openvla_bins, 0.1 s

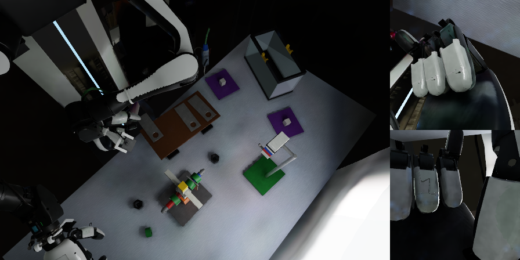R -269 337 709, 75 5 66, -24 -90 35, 43, tips 39 102 69, 40 34 75, 23 74 8, 39 72 -5, 53 72 -17. L -203 -26 843, 49 -57 66, -39 53 75, 32, tips 30 -101 72, 31 -43 75, 19 -74 9, 32 -73 -5, 47 -73 -20. Camera 857, 0 -36 -93

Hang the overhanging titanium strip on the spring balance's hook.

128 128 128 128 128 128 128 128 128 128 128 128 128 128 128 128 128 128 128 128 128 128 135 124 129 128 128 128 76 128 128 128 128 128 128 128 128 128 128 128 128 128 128 128
